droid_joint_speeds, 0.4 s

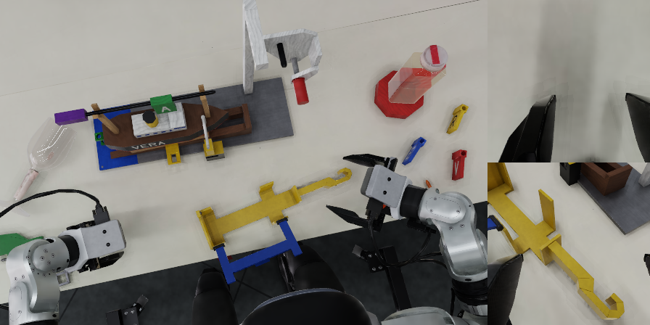R joints 9 -46 -22 -41 25 41 58, 217 -139 117, 47 72 -51, 85 -53 3, 79. L joints -2 74 -1 1 -10 -2 -74, 205 258 47, 9 -45 -89, -99 -12 -3, 44. Camera 142 39 844, 19 -4 -98, -19 -98 0

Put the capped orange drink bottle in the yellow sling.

[0.11, 0.33, -0.11, 0.04, -0.09, -0.03, -0.39, 0.03, -0.40, 0.21, -0.34, 0.33, 0.44, -0.09, -0.07, 0.46]
